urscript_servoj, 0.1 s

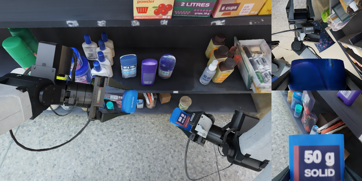R joints -18 121 16 56 -60 -69, 285 -172 -15, 58 72 -38, 81 -46 37, 56. L joints -10 79 46 -24 64 -90, 257 28 182, 7 -93 -37, 82 -16 54, 57. Camera 54 4 554, 53 0 -85, 0 -100 0
servoj([-0.3225, 2.1075, 0.2723, 0.9762, -1.0523, -1.2005]) # right
rq_move(109) # right
servoj([-0.1821, 1.3824, 0.8095, -0.4261, 1.1151, -1.5641]) # left
rq_move(107) # left

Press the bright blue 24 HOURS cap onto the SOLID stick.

servoj([-0.2348, 2.0412, 0.2630, 1.1366, -1.1676, -1.0831]) # right
rq_move(218) # right
servoj([-0.1821, 1.3824, 0.8095, -0.4276, 1.1151, -1.5641]) # left
rq_move(215) # left
